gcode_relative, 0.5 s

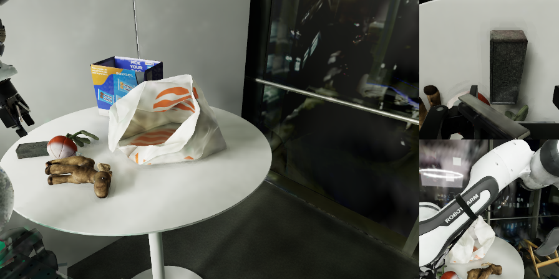R 441 451 84, 19 -25 -95, 74 67 -3, 88. Camera -59 -393 481, 82 35 -45, 41 -91 3

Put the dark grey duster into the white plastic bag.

G91 G1 X-0.3 Y2.1 Z-16.1 A-0.3 B-0.4 C-0.2 S87.6
